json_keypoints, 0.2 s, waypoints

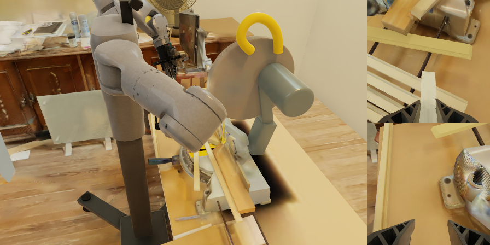R 168 -15 109, 9 73 -68, 98 -18 -6, 24. L 219 268 189, 22 -47 -85, -91 -41 -1, 11. Camera 24 -890 793, 17 79 -59, 98 -21 0
{"right": {"points": [157.1, -102.4, 190.5, 146.7, -11.0, 110.3, 190.2, -19.0, 107.8]}, "left": {"points": [192.3, 325.4, 290.9, 204.6, 262.1, 188.6, 233.1, 274.8, 188.9]}}

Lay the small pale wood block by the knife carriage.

{"right": {"points": [162.1, -162.6, 202.8, 156.8, -69.4, 124.2, 199.6, -79.5, 121.7]}, "left": {"points": [188.7, 389.0, 303.5, 223.3, 332.1, 203.1, 238.7, 344.9, 203.2]}}
